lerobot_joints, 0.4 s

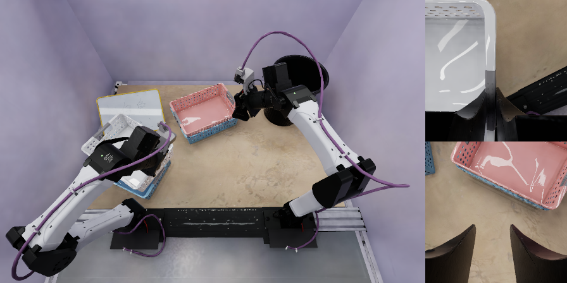R joints 21 90 93 -47 -29 -18, 347 -88 268, 41 68 -61, 81 -58 -11, 45. L joints -37 53 63 -69 -7 -2, 158 206 193, 44 -20 -87, -55 -83 -9, 11. Camera -110 10 857, 48 -1 -87, 0 -100 0
{"right_j1.pos": 21.5, "right_j2.pos": 90.2, "right_j3.pos": 93.2, "right_j4.pos": -46.9, "right_j5.pos": -28.9, "right_j6.pos": -17.9, "right_grip.pos": 48, "left_j1.pos": -36.9, "left_j2.pos": 53.4, "left_j3.pos": 62.7, "left_j4.pos": -69.2, "left_j5.pos": -6.9, "left_j6.pos": -1.5, "left_grip.pos": 12}

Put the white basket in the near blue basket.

{"right_j1.pos": 21.5, "right_j2.pos": 90.2, "right_j3.pos": 93.2, "right_j4.pos": -46.9, "right_j5.pos": -28.9, "right_j6.pos": -17.9, "right_grip.pos": 48, "left_j1.pos": -35.4, "left_j2.pos": 53.7, "left_j3.pos": 60.8, "left_j4.pos": -68.6, "left_j5.pos": -11.8, "left_j6.pos": -6.1, "left_grip.pos": 0}
